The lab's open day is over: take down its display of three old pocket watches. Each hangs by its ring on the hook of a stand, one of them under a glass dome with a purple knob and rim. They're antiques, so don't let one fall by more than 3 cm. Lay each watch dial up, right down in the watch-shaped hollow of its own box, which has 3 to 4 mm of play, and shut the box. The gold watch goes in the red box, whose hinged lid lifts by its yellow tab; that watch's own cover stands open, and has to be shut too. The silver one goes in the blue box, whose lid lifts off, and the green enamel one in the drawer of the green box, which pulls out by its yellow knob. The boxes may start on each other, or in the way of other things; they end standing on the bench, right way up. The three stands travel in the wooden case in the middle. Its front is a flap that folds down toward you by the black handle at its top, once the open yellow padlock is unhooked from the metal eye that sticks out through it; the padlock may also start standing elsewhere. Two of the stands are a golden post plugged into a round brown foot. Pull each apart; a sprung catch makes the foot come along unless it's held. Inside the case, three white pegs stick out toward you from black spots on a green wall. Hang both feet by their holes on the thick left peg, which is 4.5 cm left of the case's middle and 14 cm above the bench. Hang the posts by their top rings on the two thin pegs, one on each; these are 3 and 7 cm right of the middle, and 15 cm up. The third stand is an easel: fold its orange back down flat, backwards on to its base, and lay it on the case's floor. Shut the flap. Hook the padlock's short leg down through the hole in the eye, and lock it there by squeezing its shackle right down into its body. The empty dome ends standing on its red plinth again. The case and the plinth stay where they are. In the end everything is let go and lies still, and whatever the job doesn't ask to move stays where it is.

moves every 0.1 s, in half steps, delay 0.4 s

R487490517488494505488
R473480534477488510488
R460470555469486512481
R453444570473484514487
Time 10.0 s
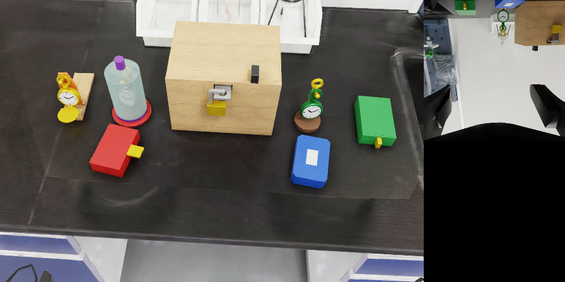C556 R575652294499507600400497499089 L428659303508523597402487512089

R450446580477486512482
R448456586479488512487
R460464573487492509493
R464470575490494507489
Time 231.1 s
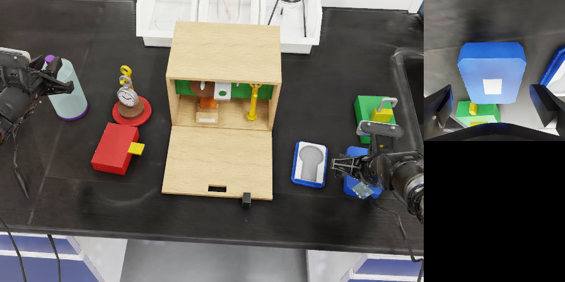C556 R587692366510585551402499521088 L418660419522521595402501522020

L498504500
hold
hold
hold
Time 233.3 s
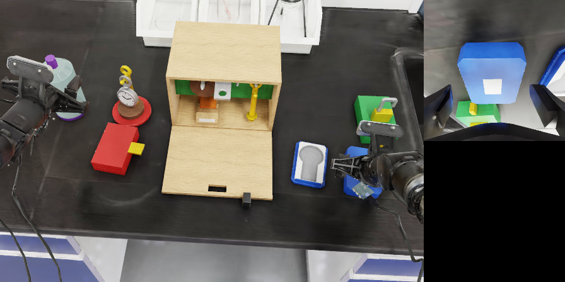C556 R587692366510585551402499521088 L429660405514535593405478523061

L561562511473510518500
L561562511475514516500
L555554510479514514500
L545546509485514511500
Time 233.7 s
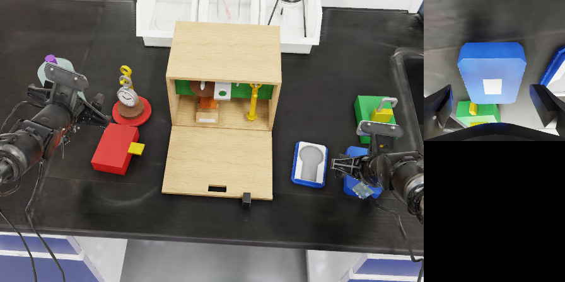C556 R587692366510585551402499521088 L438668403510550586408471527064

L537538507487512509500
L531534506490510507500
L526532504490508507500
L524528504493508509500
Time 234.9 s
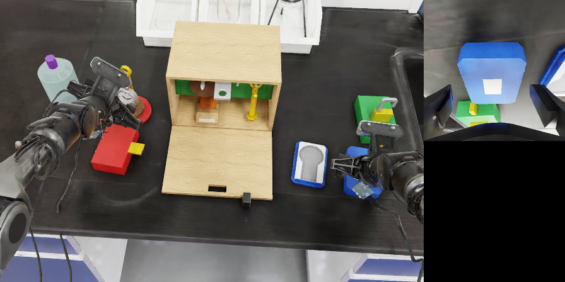C556 R587692366510585551402499521088 L453678406515565574415470543064

L506516500498504506500
L504514500498502506500
L502510500
L500504500
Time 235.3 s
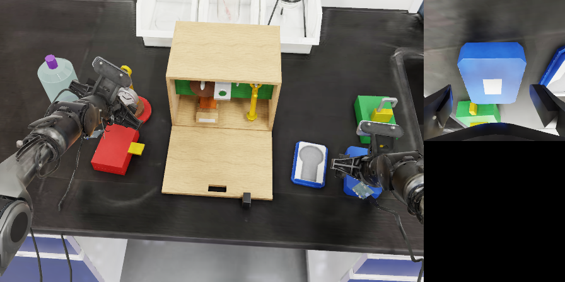C556 R587692366510585551402499521088 L453678406515566574415471543064

hold
hold
hold
L501508514
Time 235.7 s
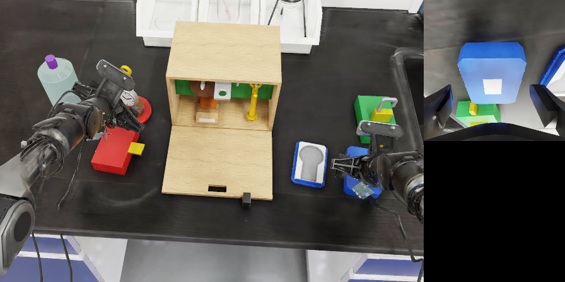C556 R587692366510585551402499521088 L454680406514567573416469545064

L502516524
L502520528500502500500
L502522522
L499518518
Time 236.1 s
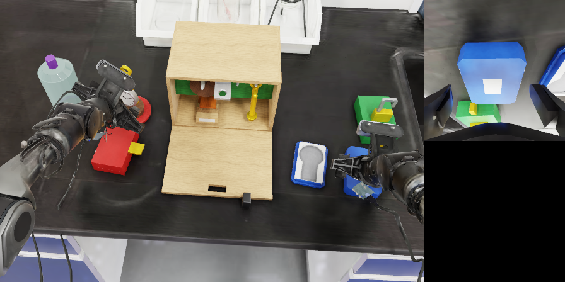C556 R587692366510585551402499521088 L454680407514567573416469544064

L499512516
L499508514
L501506514
L501506512
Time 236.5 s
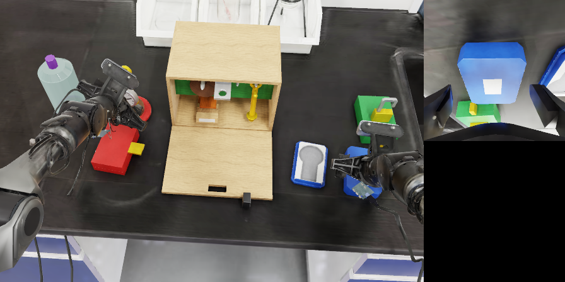C556 R587692366510585551402499521088 L455684411515567573417468546064

L499504510
L498502506
L498498502
L498494500
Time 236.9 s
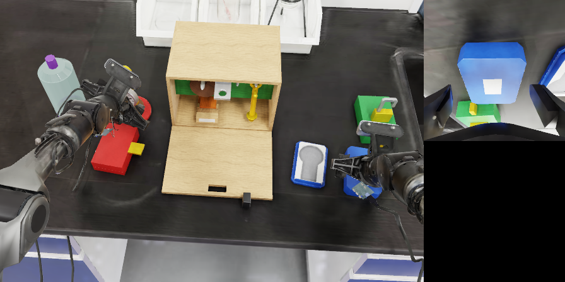C556 R587692366510585551402499521088 L455686413515567573417468546064

L498492500
L496492500
L496492500
L498492500502500498492
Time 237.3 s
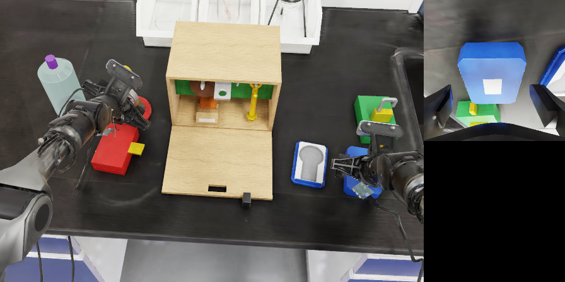C556 R587692366510585551402499521088 L456688414515567573417469546064

L498494500502500498492
L498494500502498500485
L498494500502498500485
L498494500502498500485
L500494500502500500485
L500494500502500500492
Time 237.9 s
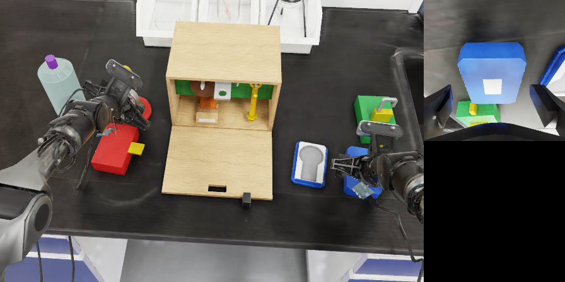C556 R587692366510585551402499521088 L456688413516567573417469546052

L500496502502502500492
L500496502502500500492
L500496502
L500496502
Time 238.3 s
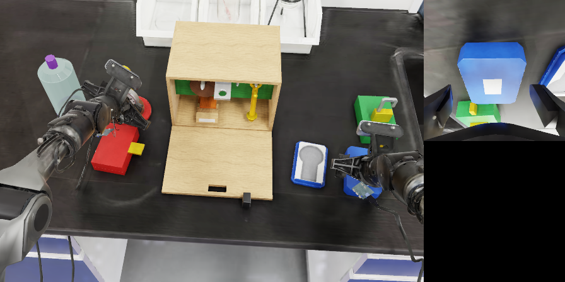C556 R587692366510585551402499521088 L455688413515567573416469545051

hold
hold
hold
L500492500
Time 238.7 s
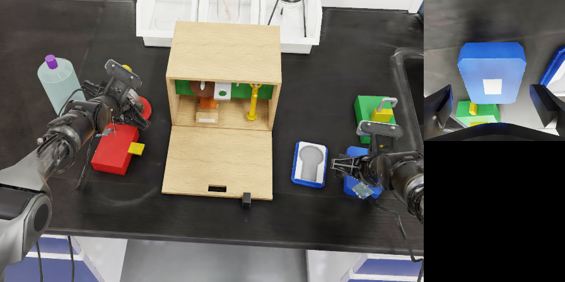C556 R587692366510585551402499521088 L455687413515567573416469545051

L500488498
L500484496
L498484494
L498494494
L498502494
L498508494
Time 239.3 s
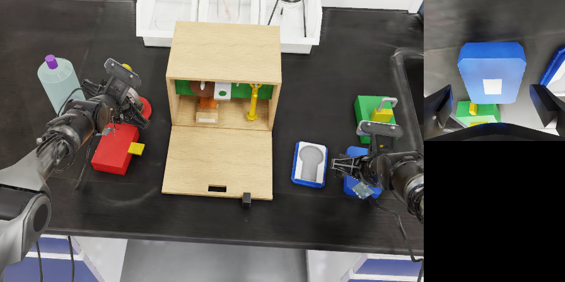C556 R587692366510585551402499521088 L455685414515566574416469545051

L498508496
L498506496
L498506496
L500504496
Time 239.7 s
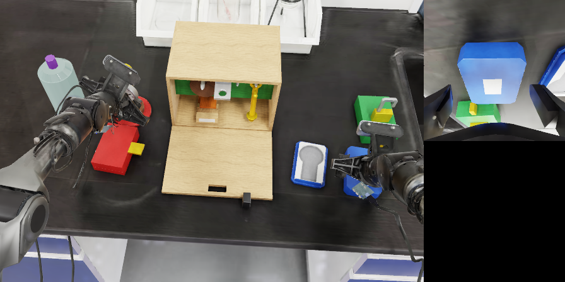C556 R587692366510585551402499521088 L455684413515565574416469545051

L500504498
hold
hold
L500502498
L500504496
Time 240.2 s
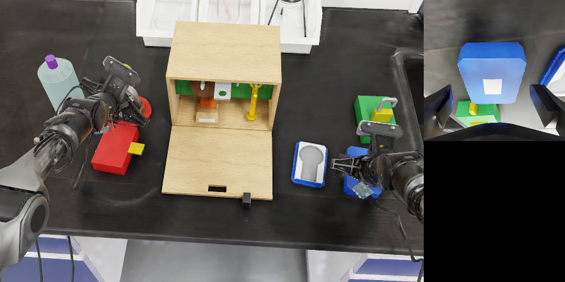C556 R587692366510585551402499521088 L455684413515566573416469545051

L497504490
L495502486
L493498485
L491494485
L493494487
L493496488
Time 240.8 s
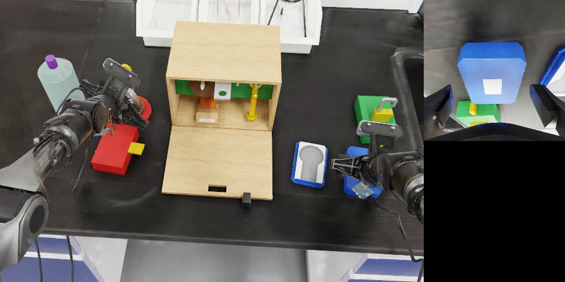C556 R587692366510585551402499521088 L455686411515568572416470546051

L495498492
L495500492
L495500490
L495500490
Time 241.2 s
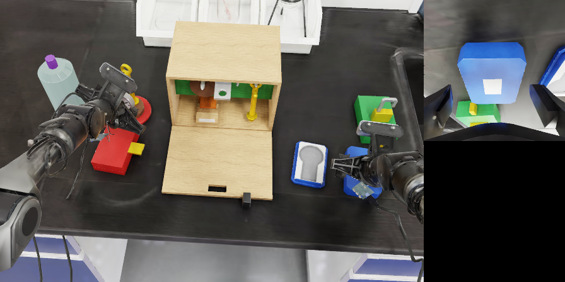C556 R587692366510585551402499521088 L453685408515568572417469546051

L498500496
hold
hold
L500502504
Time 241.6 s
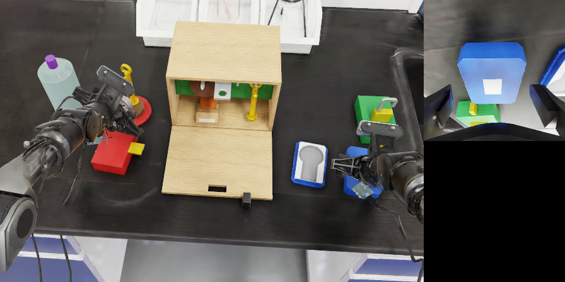C556 R587692366510585551402499521088 L452685406515567572417469546051

L500502504
hold
L500504502
L500506500
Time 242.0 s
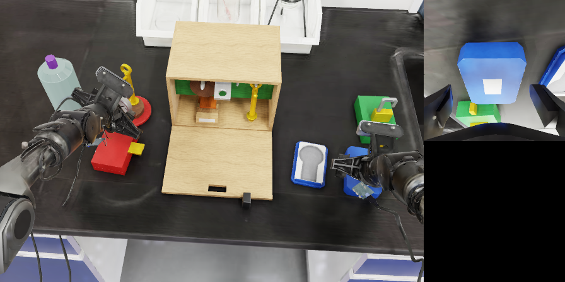C556 R587692366510585551402499521088 L452684405515567573417469546051

L500506500
L500506500
L500506500
L500504500
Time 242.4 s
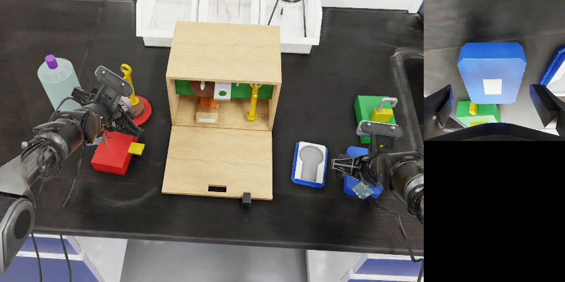C556 R587692366510585551402499521088 L452684406515566574416469545051

hold
hold
hold
hold
hold
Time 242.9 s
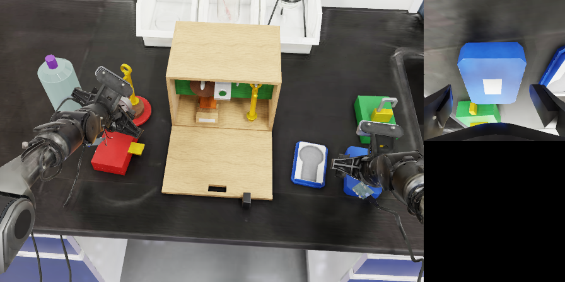C556 R587692366510585551402499521088 L452684406515566573416469545051

L509494483499508508490
L517488465497516514490
L533484459496526522490
L547478460496532528490
L559480463496536532490
L561484461495538535490
L555488460495540537490
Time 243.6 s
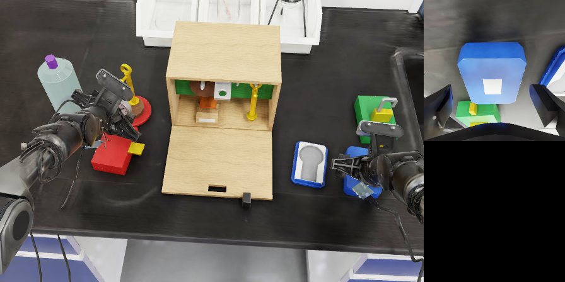C556 R587692366510585551402499521088 L453684403515568572421465550051

L551486460495538539490
L547482462497538538490
L545480464499538538490
L541480465499538538490
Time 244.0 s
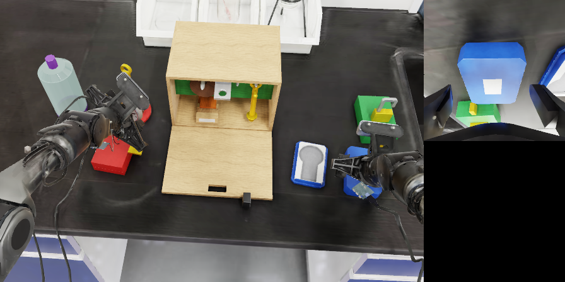C556 R587692366510585551402499521088 L461682397518573566439455566051

L539482465499538538490
L537486465497536538490
L533488465497536540490
L530490468497534540490
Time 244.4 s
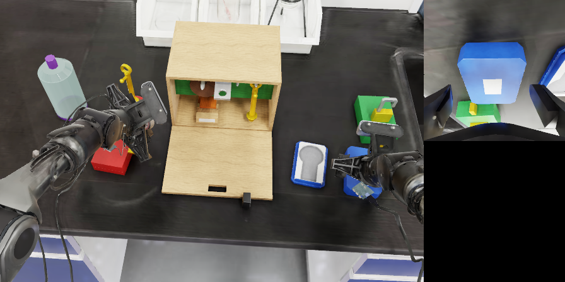C556 R587692366510585551402499521088 L468680392518577562464447577051

L528492468499534540490
L526496470499534542490
L524496470499534542490
L522498472497534544490
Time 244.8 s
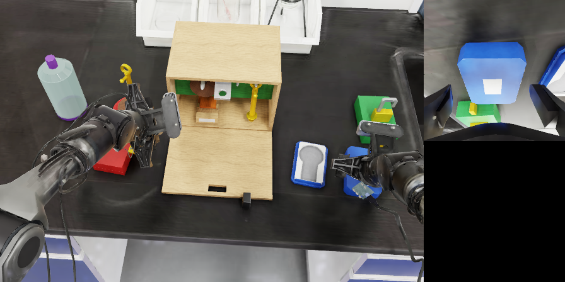C556 R587692366510585551402499521088 L474679388516580558487443581051

L518502475497534544490
L516506477497534544490
L516514477498532546490
L514522479498532548490
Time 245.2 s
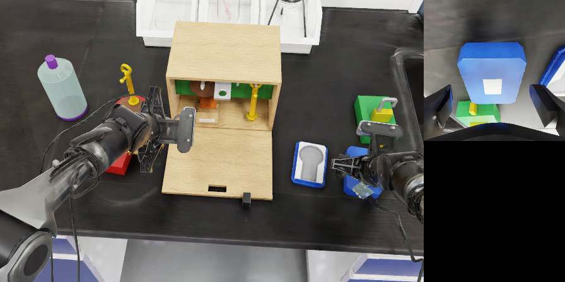C556 R587692366510585551402499521088 L479677383511582556518443580051

L515524481498532548490
L513526485498530548490
L511528487498530550490
L511528489498530550490
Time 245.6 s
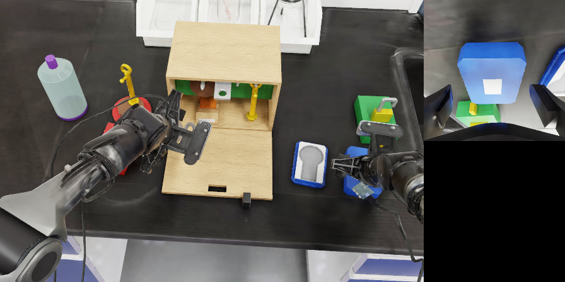C556 R587692366510585551402499521088 L484676381507583556541447574051

L509530489498530552490
L509528489498528552490
L507526489500528552490
L507524489500526554490
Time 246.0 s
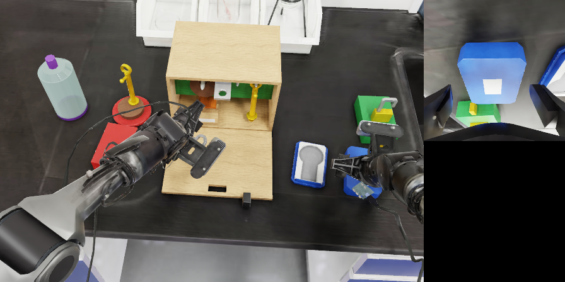C556 R587692366510585551402499521088 L489679380501583556567458562051

L505522490502526554490
L503520490502526556490
L501520490502526556490
L491526493502518548490
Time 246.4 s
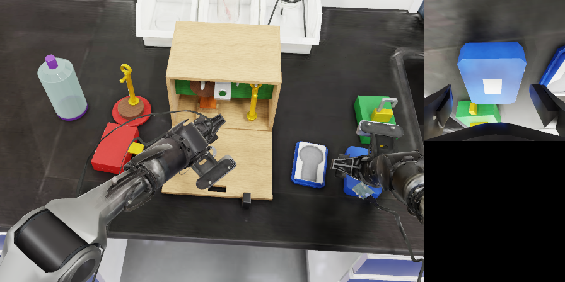C556 R587692366510585551402499521088 L494683379496582557582471549051

L483528493503508538490
L476528496502502530490
L472522496502498524490
L472512496502496520490
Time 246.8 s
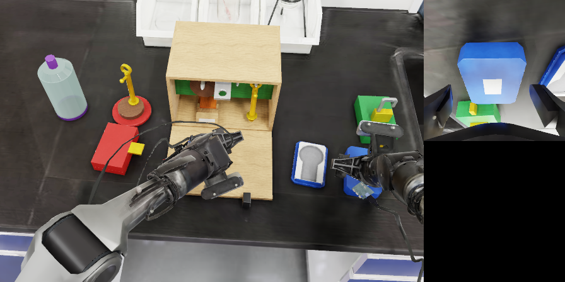C556 R587692366510585551402499521088 L500687379490579560594488532051

L472510496501496518490
L472514496501496518490
L469518494501494518490
L469522494501494518490
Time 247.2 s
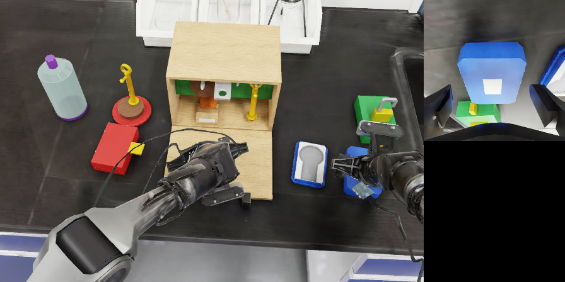C556 R587692366510585551402499521088 L501692378488578561596494527051

L469520494500494520490
L469512494499494518490
L469504494501494518490
L469496494501494518490
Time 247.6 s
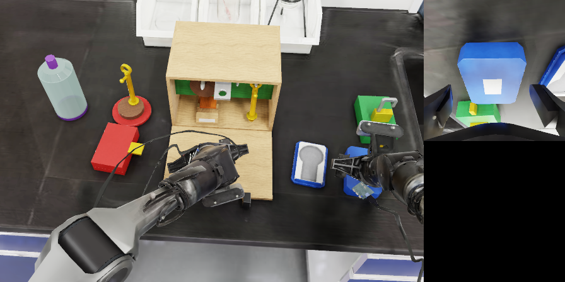C556 R587692366510585551402499521088 L501694379488578561596494527051

L469496494501494518490
L469496494501496518490
L471496494501494516490
L475500494499494512490
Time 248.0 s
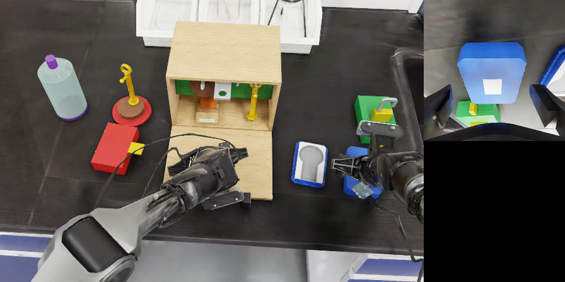C556 R587692366510585551402499521088 L501696378487578561596495527051

L482500495499494508490
L488500497
L496500500
hold
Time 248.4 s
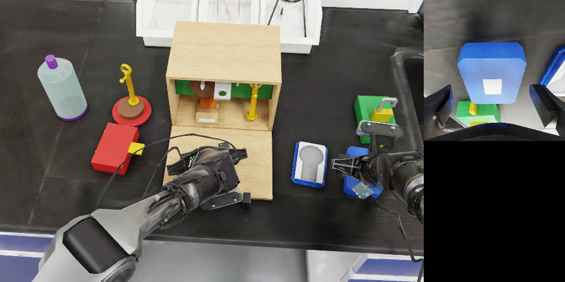C556 R587692366510585551402499521088 L499695378483577562596500527051

hold
hold
hold
L500500500500502500514
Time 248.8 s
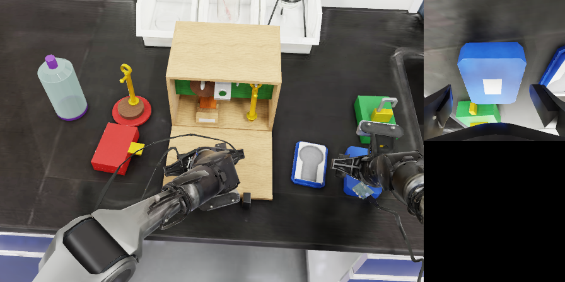C556 R587692366510585551402499521088 L498695378480577561596502529051

L500500500500502500514
L500500500500502500509
hold
hold
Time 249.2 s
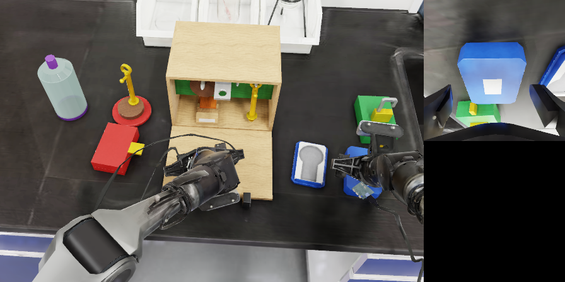C556 R587692366510585551402499521088 L498695378480577561596502529052

hold
hold
hold
hold
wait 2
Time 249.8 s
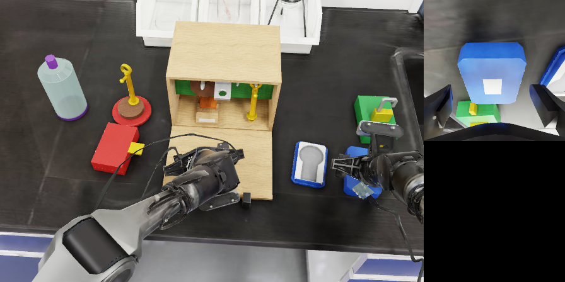C556 R587692366510585551402499521088 L497695378480577561596502528063

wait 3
L502472496500498498500
L501442490
L492438495501490484500
L482444499500480470500
L478468504501474460500
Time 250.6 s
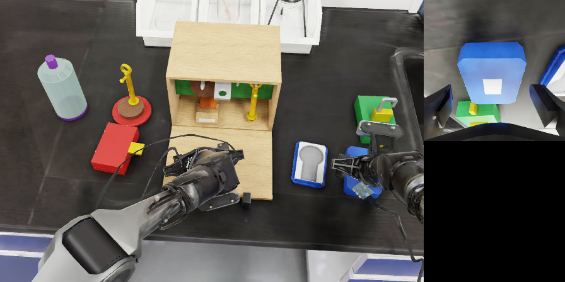C556 R587692366510585551402499521088 L498695378481577561596502528063

L473488508499470456500
L477498510498470454500
L481498508498470452500
L485494507500470452500
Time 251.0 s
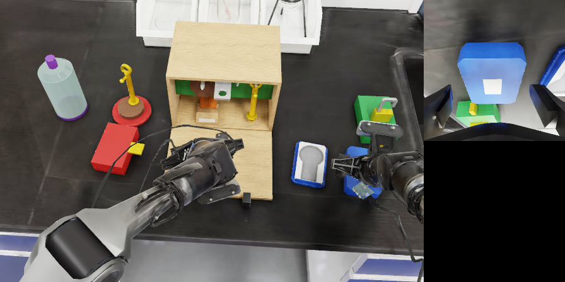C556 R587692366510585551402499521088 L496684377485577562594492534063

L485492507500470452500
R470494502500492500496 L488492507501474456500
R442488504500486500500 L492494507501476458500
R420484504500480500500 L494494506501478462500
